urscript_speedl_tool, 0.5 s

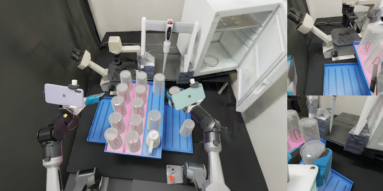R 158 717 501, -29 41 87, 93 -8 35, 56. L -286 656 468, 16 44 88, 98 0 -17, 116. Camera 993, -1 83 56, 100 1 0

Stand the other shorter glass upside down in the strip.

speedl(in_tool([0.073, -0.116, 0.017, 0.17, 0.05, 0.07]), a=5) # right
rq_move(222) # right
speedl(in_tool([0.000, 0.000, 0.000, 0.00, 0.00, 0.00]), a=5) # left
rq_move(0) # left
